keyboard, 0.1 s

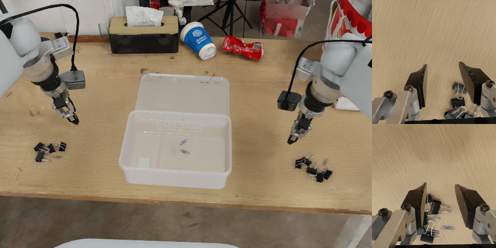R 289 789 648, -10 99 13, 47 -6 88, 36. L -288 783 707, 16 98 15, 37 8 -93, 38. Camera 865, 1 75 66, 100 -1 0

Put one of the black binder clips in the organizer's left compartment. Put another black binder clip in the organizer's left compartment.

R> d7 f2 s8 k1 q3 l1 L> a6 f2 s7 k1 e3 j2
